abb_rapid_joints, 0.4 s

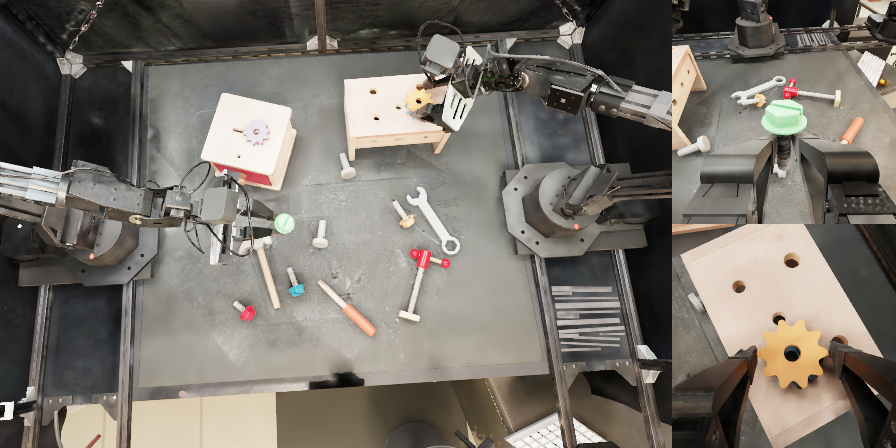R joints -41 -24 48 20 29 -30, 198 -184 157, 27 58 -77, 91 -41 1, 55. L joints -8 -25 57 -15 -6 17, -40 92 196, -10 -90 -43, -99 11 -1, 9. Camera -216 2 931, 23 -1 -97, -6 -100 0
T_ROB_R: MoveAbsJ [-41.0,-23.7,47.6,19.6,28.8,-30.1], vmax, fine, tool0;
T_ROB_R: g_MoveTo 54.8;
T_ROB_L: MoveAbsJ [-8.4,-25.1,56.6,-15.1,-5.8,17.5], vmax, fine, tool0;
T_ROB_L: g_MoveTo 9.4;

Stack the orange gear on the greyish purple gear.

T_ROB_R: MoveAbsJ [-30.8,-11.9,31.6,13.5,31.7,-21.4], vmax, fine, tool0;
T_ROB_R: g_MoveTo 43.6;
T_ROB_L: g_MoveTo 0.0;
